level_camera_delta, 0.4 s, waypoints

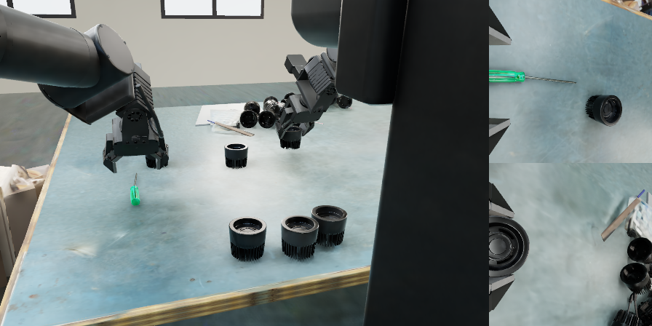R 127 303 1069, -24 79 57, 92 -1 39, 60. L -213 294 783, -18 79 58, 96 1 28, 78. Camera 371, 0 34 94, 100 -1 0

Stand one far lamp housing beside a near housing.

R511501341500492500486 L502483652501505500510
